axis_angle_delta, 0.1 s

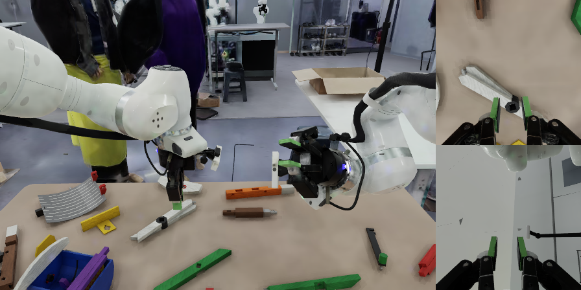R 398 -127 315, -56 65 52, -64 6 -76, 30. L 589 102 79, 0 0 -100, -100 -1 0, 32. Camera -90 -28 567, 90 3 -44, 3 -100 -2

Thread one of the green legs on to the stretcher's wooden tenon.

right position: 0.3 0.4 -1.3; rotation: -0.12 -0.91 0.39 4.9; gripper: 3.0
left position: -0.8 2.8 0.9; rotation: -0.66 -0.72 -0.21 0.3; gripper: 3.2
